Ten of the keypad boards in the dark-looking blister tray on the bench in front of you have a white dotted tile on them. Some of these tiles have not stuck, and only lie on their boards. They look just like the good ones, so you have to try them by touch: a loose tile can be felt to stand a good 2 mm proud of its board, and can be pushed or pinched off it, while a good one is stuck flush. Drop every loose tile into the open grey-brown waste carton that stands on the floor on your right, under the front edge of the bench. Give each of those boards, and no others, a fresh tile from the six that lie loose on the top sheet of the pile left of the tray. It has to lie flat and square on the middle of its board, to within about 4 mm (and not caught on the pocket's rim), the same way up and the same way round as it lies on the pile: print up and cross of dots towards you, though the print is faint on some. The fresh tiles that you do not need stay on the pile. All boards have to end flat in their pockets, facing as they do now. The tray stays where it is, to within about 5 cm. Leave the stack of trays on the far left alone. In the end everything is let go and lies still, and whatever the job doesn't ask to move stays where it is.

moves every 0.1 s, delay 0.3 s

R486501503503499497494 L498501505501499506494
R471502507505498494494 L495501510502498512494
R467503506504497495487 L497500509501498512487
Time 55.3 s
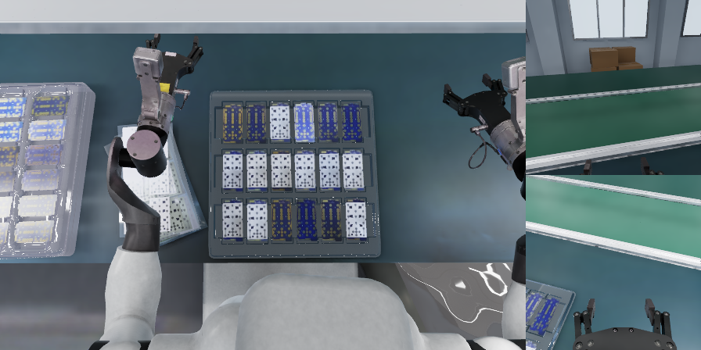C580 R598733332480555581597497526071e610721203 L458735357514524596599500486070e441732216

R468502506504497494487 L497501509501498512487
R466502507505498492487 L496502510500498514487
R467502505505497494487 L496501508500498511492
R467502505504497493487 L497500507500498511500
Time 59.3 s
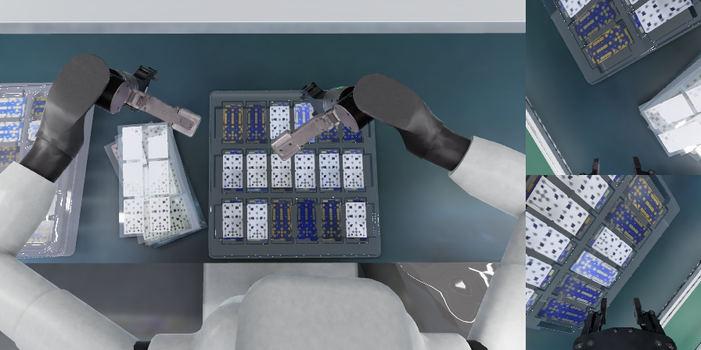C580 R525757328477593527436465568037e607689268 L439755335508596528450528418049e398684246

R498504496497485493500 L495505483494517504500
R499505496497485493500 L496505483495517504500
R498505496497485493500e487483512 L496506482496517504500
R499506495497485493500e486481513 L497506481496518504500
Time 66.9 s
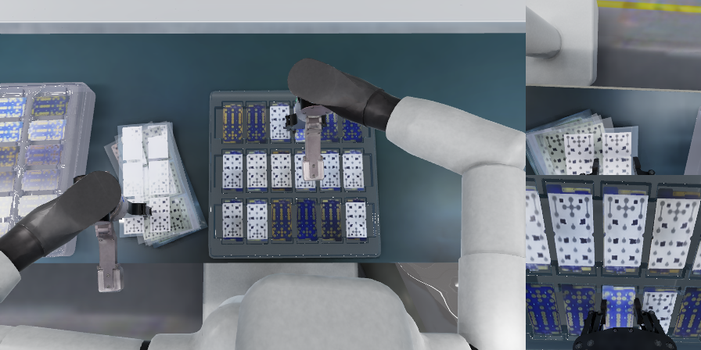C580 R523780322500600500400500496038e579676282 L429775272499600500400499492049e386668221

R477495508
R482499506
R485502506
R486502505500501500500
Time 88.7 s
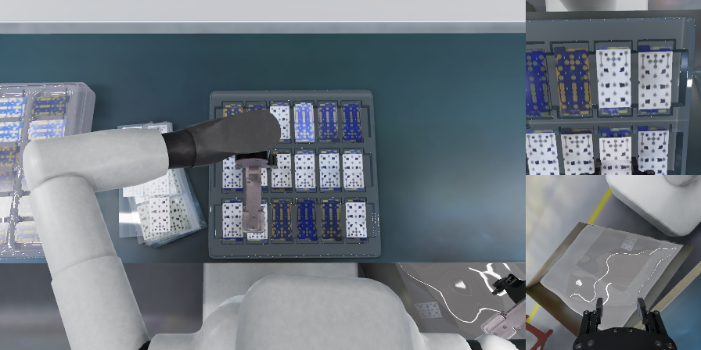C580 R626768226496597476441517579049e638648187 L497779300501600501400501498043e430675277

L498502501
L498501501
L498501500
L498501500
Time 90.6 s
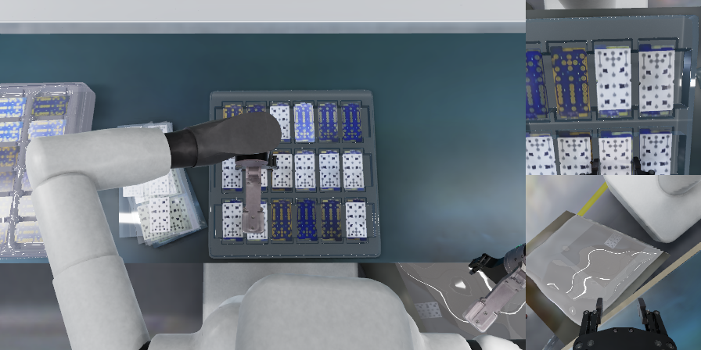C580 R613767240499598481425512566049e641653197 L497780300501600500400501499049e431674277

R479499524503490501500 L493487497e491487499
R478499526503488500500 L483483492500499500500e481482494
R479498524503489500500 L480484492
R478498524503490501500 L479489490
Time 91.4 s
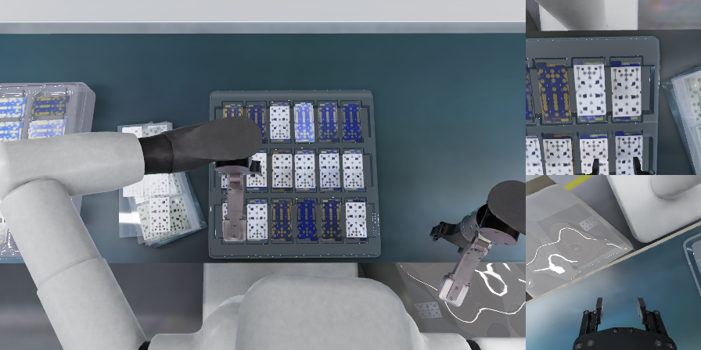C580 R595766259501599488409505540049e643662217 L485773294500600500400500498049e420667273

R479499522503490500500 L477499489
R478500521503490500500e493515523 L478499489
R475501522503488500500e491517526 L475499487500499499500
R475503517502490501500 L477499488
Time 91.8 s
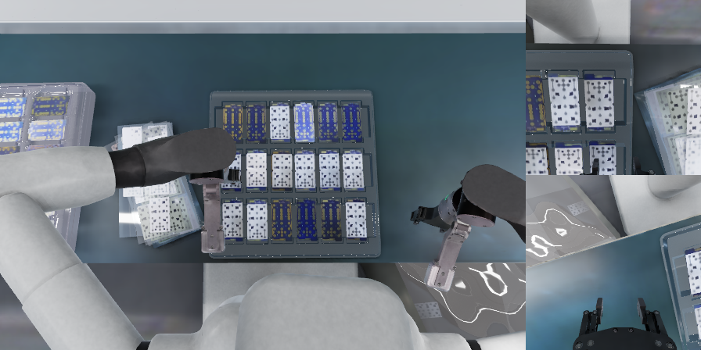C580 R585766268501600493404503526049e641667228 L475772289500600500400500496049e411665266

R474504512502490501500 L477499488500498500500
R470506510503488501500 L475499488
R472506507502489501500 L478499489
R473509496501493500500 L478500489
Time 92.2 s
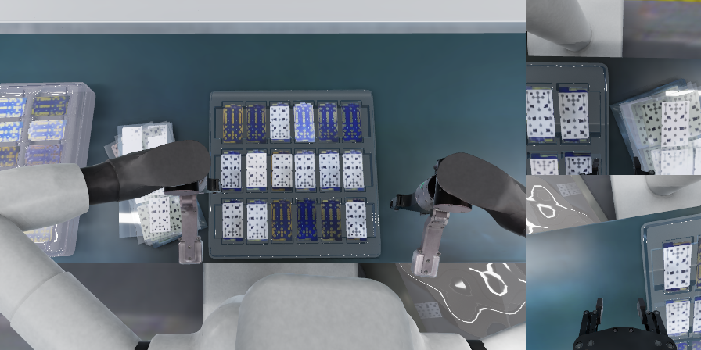C580 R575767276501600497401501512049e637672238 L465772284500600500400500494049e403664258

R474512490501496500500 L477500489500499499500
R475512486499496500500e487505520 L479501489
R486507491e491498516 L489500494
R490505496 L492501496e493505486
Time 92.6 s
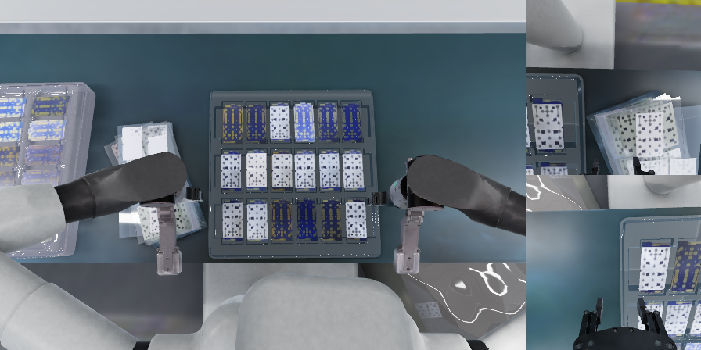C580 R563770276500600501400500501049e632677246 L454773279500600500400500494049e396663249

R489507496 L491502496500499500500e493506485
R489507495 L491503494
R492506495e493498511 L493502496
R494505496e493495511 L495501497
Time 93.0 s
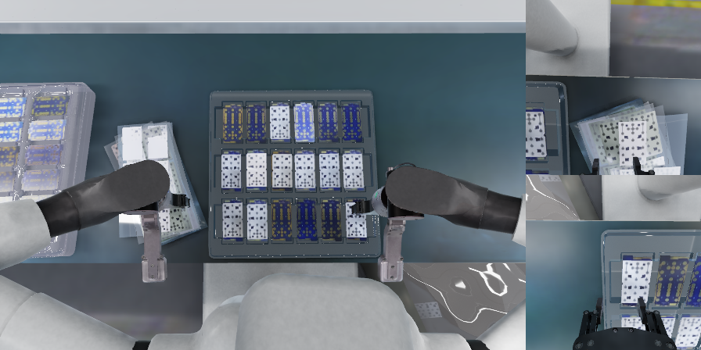C580 R557773273500600500400500499049e628678252 L449774276499600500400499492049e393663243

R496504498 L496502497
R496504498 L497502497
R495504498 L496501497
R495504497e493495510 L496501497
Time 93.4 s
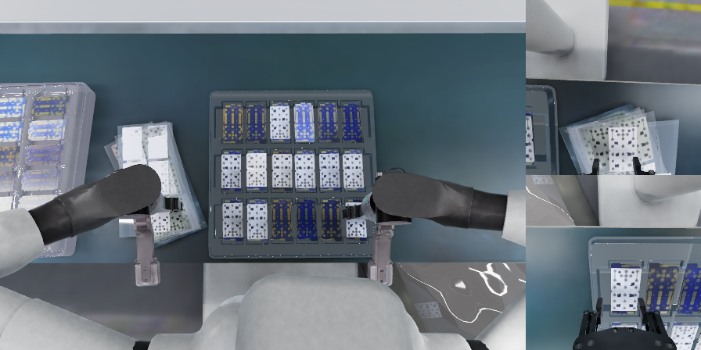C580 R554775272500600499400500499049e625679256 L446774275499600500400499492049e391664239

R498503498e494491510 L498501498
hold
R502501501
hold
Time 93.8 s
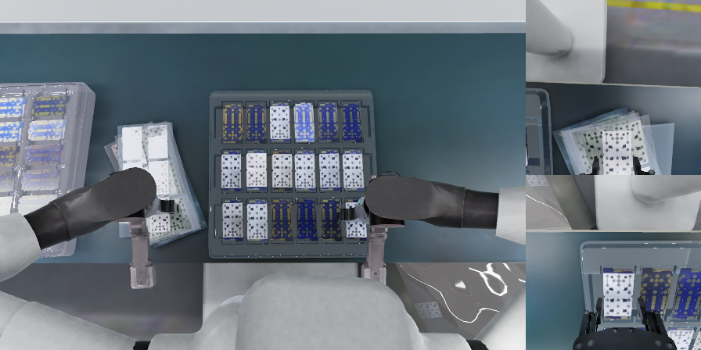C580 R551776270500600499400500499049e623678258 L443775274499600500400499492049e390664237

hold
R501503500
R502506500
R502508499
R502508498
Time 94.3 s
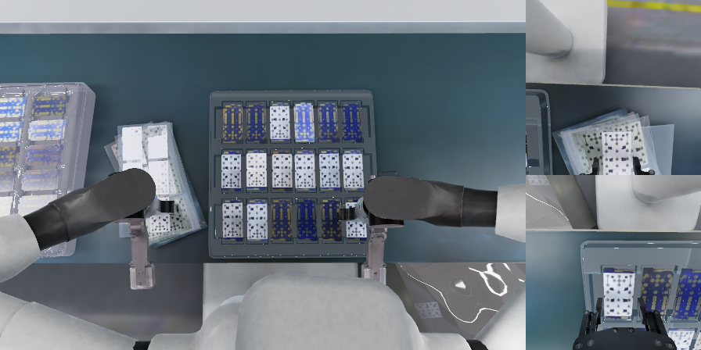C580 R551777271500600500400500499049e623678259 L444775274499600500400499492049e390664237

R501506498e497495506
R500505499e496493507
R501502502
hold
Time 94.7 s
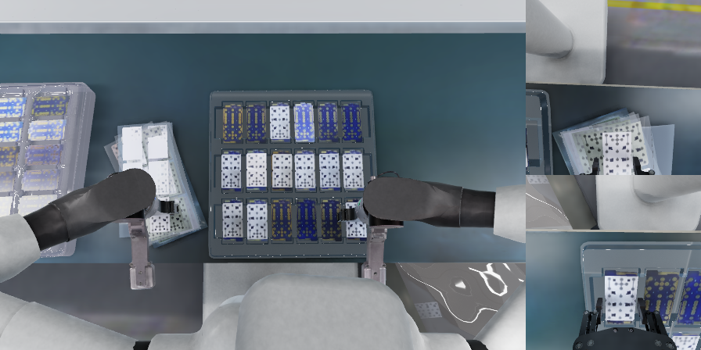C580 R552780270500600499400500499049e622678260 L444775274499600500400499492049e390664237

hold
hold
R500500499500501500494
R500500499500501500494
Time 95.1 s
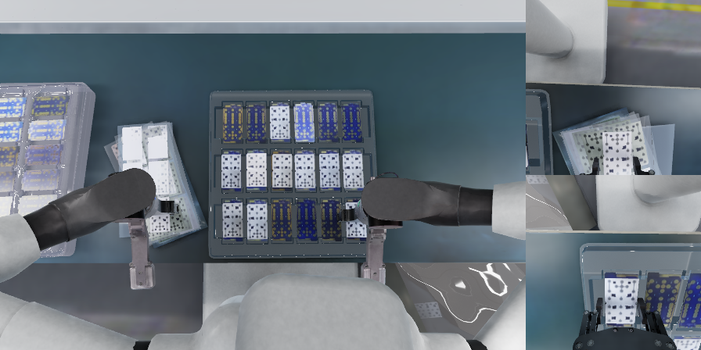C580 R552780271500600500400500499049e621677261 L444775274499600500400499492049e390664237

R500500499500500500490
R500500499500500500492
R500500499500500500495
hold
hold
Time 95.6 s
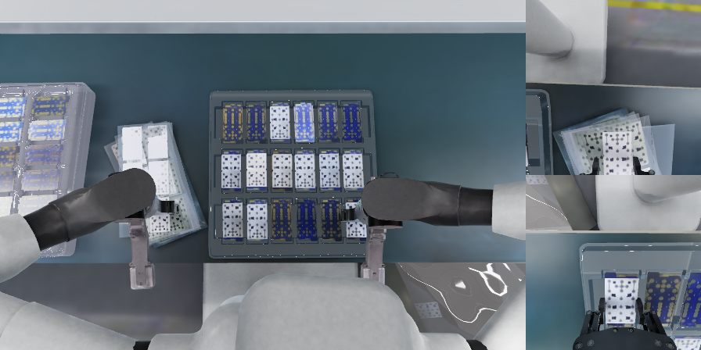C580 R552780271500600500400500499039e621677261 L444775274499600500400499492049e390664237

hold
R500495500500500500510
R500489500500500500510
R500488516501500500507
R500489532
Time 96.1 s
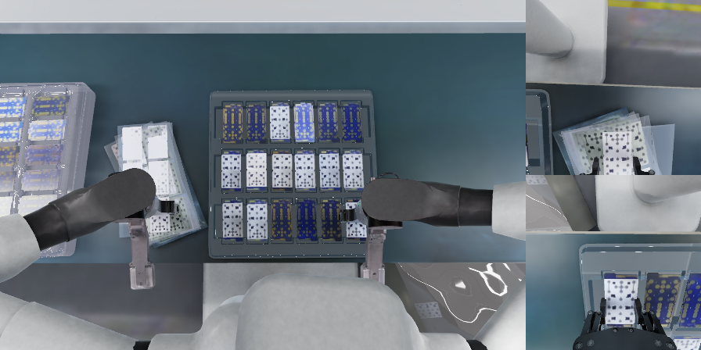C580 R552780270500600499400500499041e621676261 L444775274499600500400499492049e390664237

R500492533
R499495534501499500500e491489511
R498498533e489490513
R500499533
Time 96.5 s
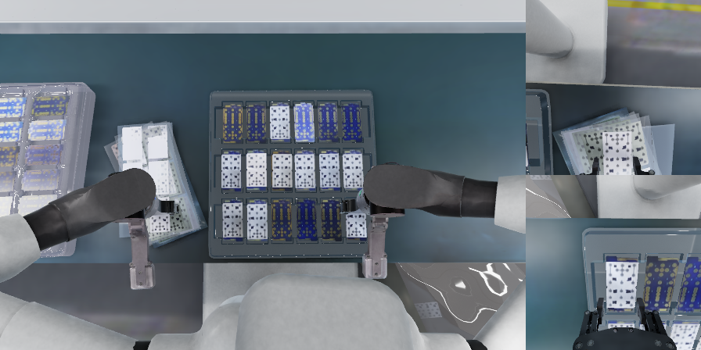C580 R552776278501600500400501499047e621674263 L444775274499600500400499492049e390664237

R500499518
R499500515
R499501516
R499500517
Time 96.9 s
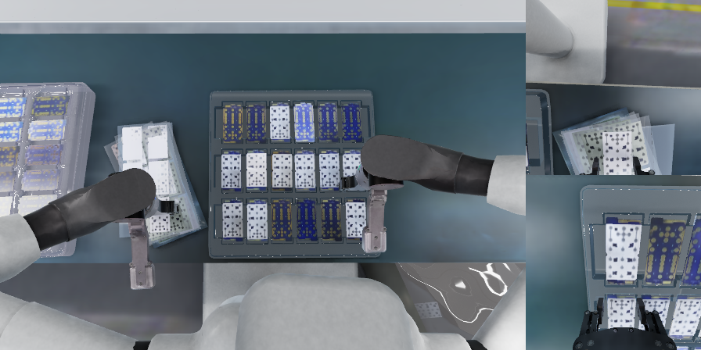C580 R552775288501600500400501498047e617671266 L444775274499600500400499492049e390664237

R498500514
R498500511
R498500510501499501500
R498500509e495495505
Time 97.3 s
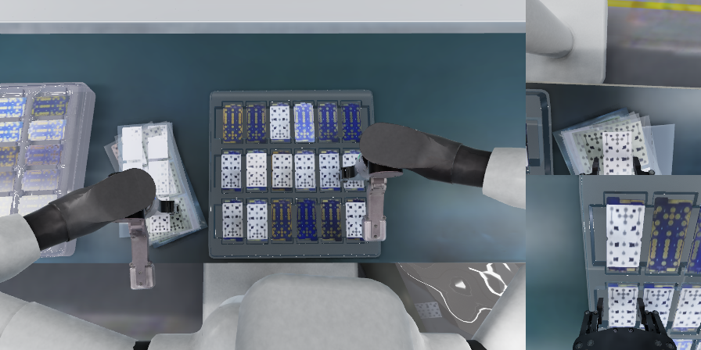C580 R552776294501600500400501498047e616671267 L444775274499600500400499492049e390664237

R499500509e495494505
R501500510
R500500507
R499499503
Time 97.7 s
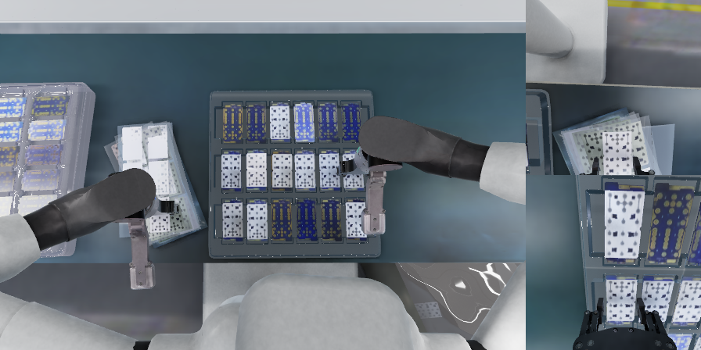C580 R552776296500600500400500497047e615671268 L444775274499600500400499492049e390664237

hold
hold
hold
R499502501
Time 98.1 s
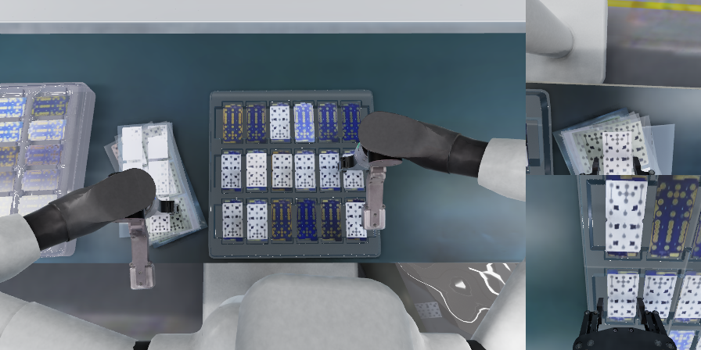C580 R552777298500600500400500497047e614670269 L444775274499600500400499492049e390664237

R498505501
R499508500
R499508500
R500506500
R500505500
R500503500
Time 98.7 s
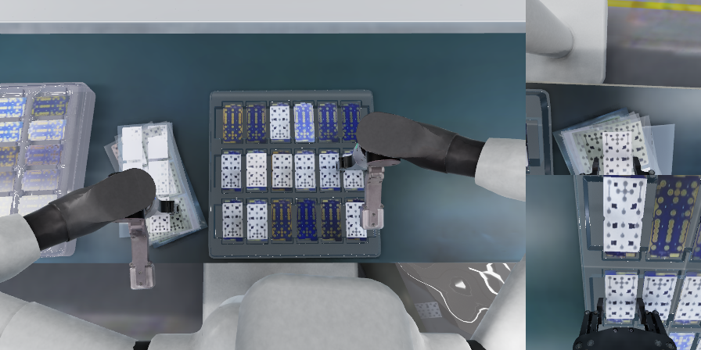C580 R551779298500600500400500497047e613671270 L444775274499600500400499492049e390664237

hold
hold
hold
R500497500
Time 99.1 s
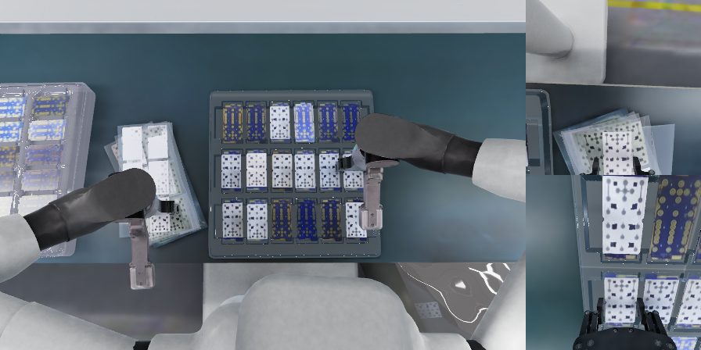C580 R551780298500600500400500497047e612672270 L444775274499600500400499492049e390664237

R500494500
R502494500
R503496501
R502499501
R501502500
R501504500
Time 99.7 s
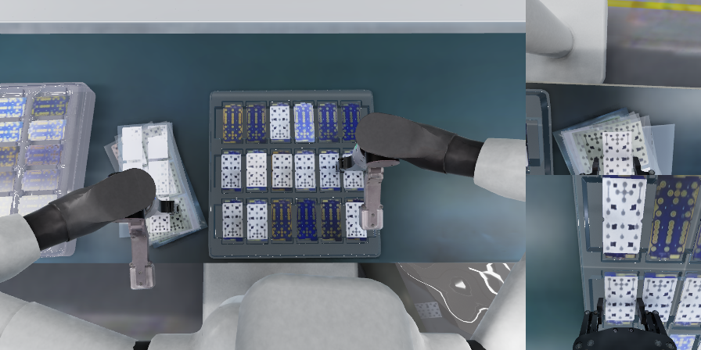C580 R551778298500600500400500497047e613671270 L444775274499600500400499492049e390664237

R501505500
R500504500
hold
hold
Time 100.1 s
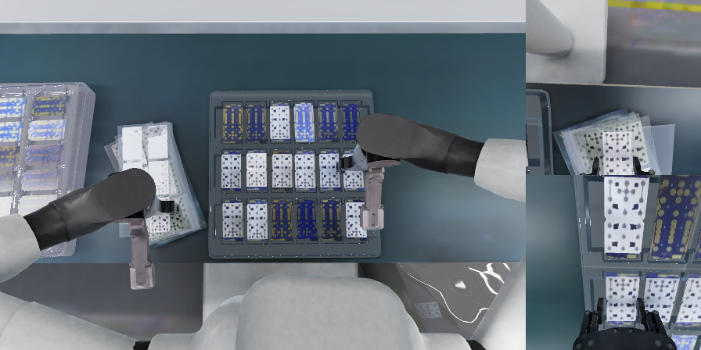C580 R552779298500600501400500497047e613671270 L444775274499600500400499492049e390664237

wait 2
R500500500499500500494
R500500500499500500494
R500500500500500500491
R500500500500500500494
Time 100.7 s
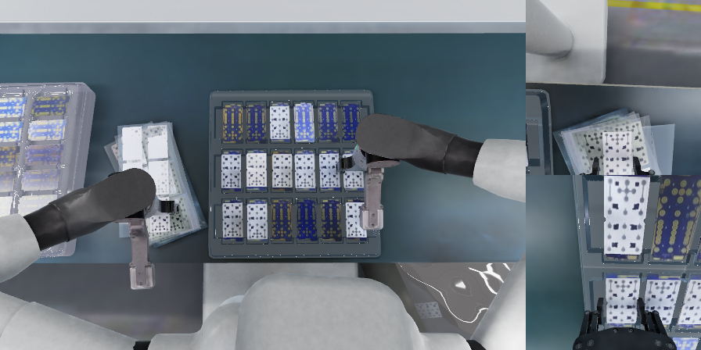C580 R552780298500600500400500497046e613672270 L444775274499600500400499492049e390664237

hold
hold
hold
R500495500500500500510
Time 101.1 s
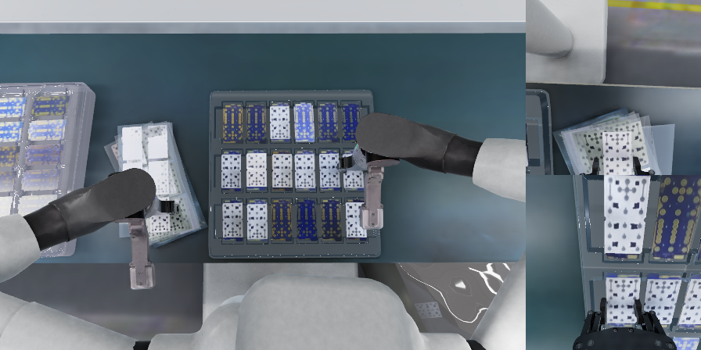C580 R552780299500600500400500497039e612672270 L444775274499600500400499492049e390664237

R500490500500500500510
R488490502500500500507
R478494502
R478496502
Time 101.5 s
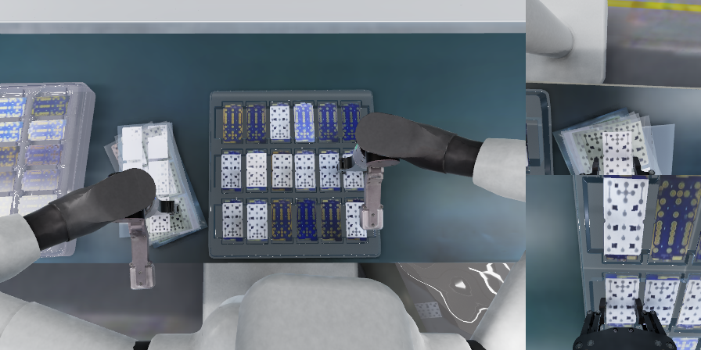C580 R551779298500600499400500497043e612672270 L444775274499600500400499492049e390664237

R483500502
R485502502
R487503501
R489502501
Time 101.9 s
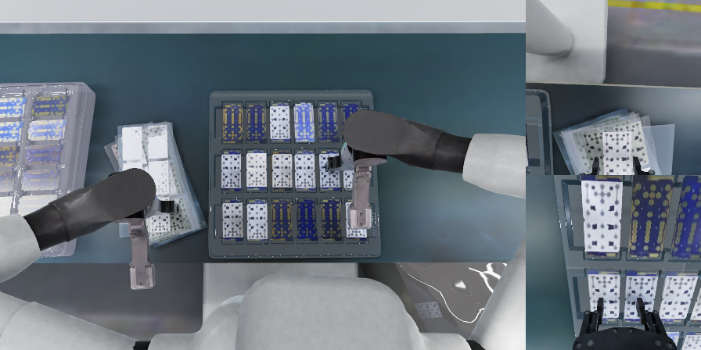C580 R544777298500600499400500497047e608672273 L444775274500600500400499492049e390664237

R491501502
R492501502
R495501501
R498503501
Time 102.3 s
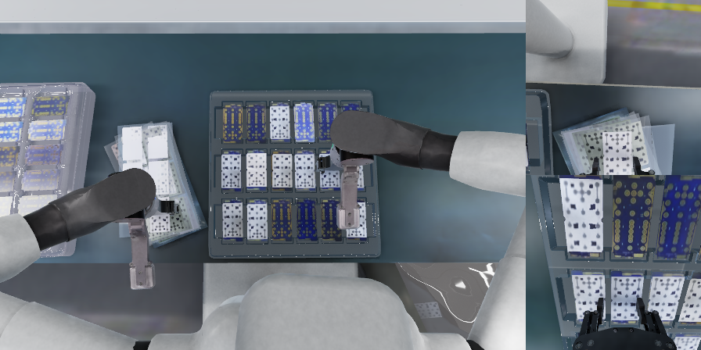C580 R539778298500600499400500497047e604673275 L444775274500600500400499492049e390664237

R499506501e495497503
R499506501e495497503
R501502502
R501500502
